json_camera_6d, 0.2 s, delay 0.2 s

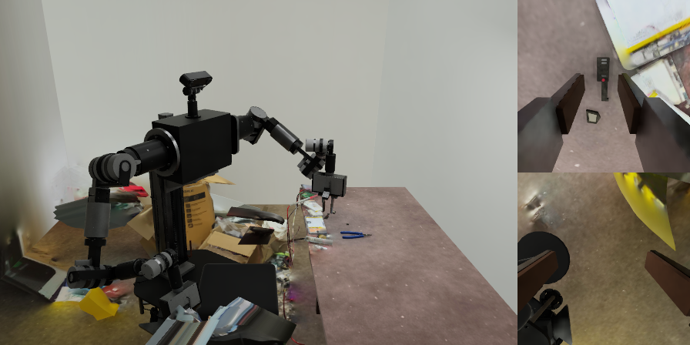R -250 566 1492, 18 96 23, -62 29 -73, 74. L 305 164 1857, 0 94 34, -90 -14 41, 29. Base. Camera 830, 0 -94 -34
{"right": {"position": [-0.250, 0.566, 1.492], "rotation": [0.765, 0.008, -0.644, -0.618, 0.290, -0.730], "gripper": 0.074}, "left": {"position": [0.305, 0.164, 1.857], "rotation": [-0.435, 0.309, -0.846, -0.901, -0.145, 0.410], "gripper": 0.029}, "base": [0.000, 0.000, 0.000]}

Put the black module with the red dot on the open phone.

{"right": {"position": [-0.250, 0.566, 1.492], "rotation": [0.765, 0.009, -0.645, -0.619, 0.291, -0.730], "gripper": 0.074}, "left": {"position": [0.306, 0.174, 1.865], "rotation": [-0.426, 0.311, -0.850, -0.905, -0.141, 0.402], "gripper": 0.022}, "base": [0.000, 0.000, 0.000]}
